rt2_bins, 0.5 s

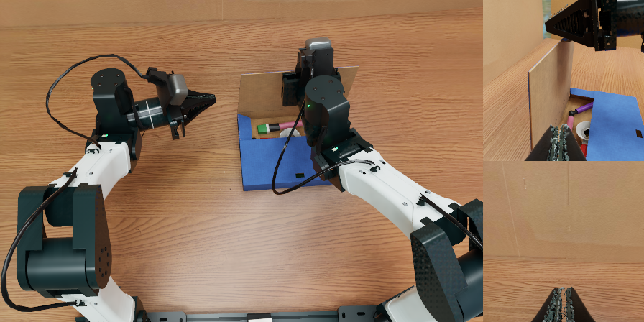R 483 -90 229, 98 9 -20, 9 -100 0, 0. L 413 90 202, 28 -96 -10, -96 -28 1, 0. Camera 20 33 895, 36 0 -93, -3 -100 -1

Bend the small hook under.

0 133 127 136 133 124 126 255 135 132 136 128 123 133 254
